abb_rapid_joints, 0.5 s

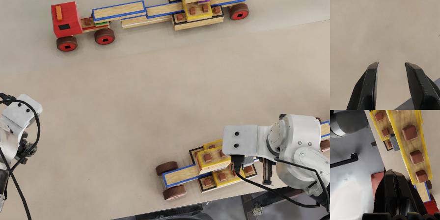R joints -158 -88 125 -30 46 59 80, 199 -182 200, -3 1 -100, 98 -20 -3, 0. L joints -107 81 -98 12 -44 60 -64, 288 282 123, 13 -11 -99, -65 -76 0, 30. Camera 70 17 929, 31 -3 -95, -10 -100 0
T_ROB_R: MoveAbsJ [-157.9,-88.1,125.5,-30.2,45.7,59.4,79.6], vmax, fine, tool0;
T_ROB_R: g_MoveTo 0.0;
T_ROB_L: MoveAbsJ [-106.6,81.3,-97.9,11.6,-44.1,60.5,-63.9], vmax, fine, tool0;
T_ROB_L: g_MoveTo 30.4;

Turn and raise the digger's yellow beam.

T_ROB_R: MoveAbsJ [-153.8,-88.0,124.5,-32.3,48.6,59.6,72.4], vmax, fine, tool0;
T_ROB_L: g_MoveTo 29.3;
